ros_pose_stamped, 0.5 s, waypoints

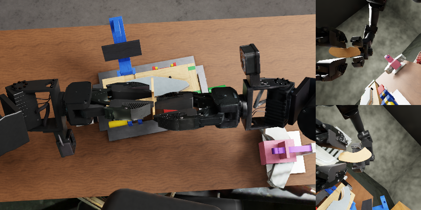R 308 -9 485, -1 100 0, 65 0 -76, 38. L 331 11 502, 0 -100 0, 71 0 -71, 28. Camera 163 0 1266, 20 -1 -98, -6 -100 0
right_pose: {position: {x: 0.3080, y: -0.0085, z: 0.4853}, orientation: {x: -0.664, y: -0.249, z: -0.244, w: 0.662}}
right_gripper: {position: 0.0379}
left_pose: {position: {x: 0.3310, y: 0.0113, z: 0.5024}, orientation: {x: 0.272, y: 0.652, z: -0.654, w: 0.271}}
left_gripper: {position: 0.0283}

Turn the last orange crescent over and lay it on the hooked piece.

right_pose: {position: {x: 0.3075, y: -0.0088, z: 0.4857}, orientation: {x: -0.664, y: -0.249, z: -0.244, w: 0.662}}
right_gripper: {position: 0.0172}
left_pose: {position: {x: 0.3306, y: 0.0113, z: 0.5028}, orientation: {x: 0.273, y: 0.651, z: -0.654, w: 0.271}}
left_gripper: {position: 0.0410}
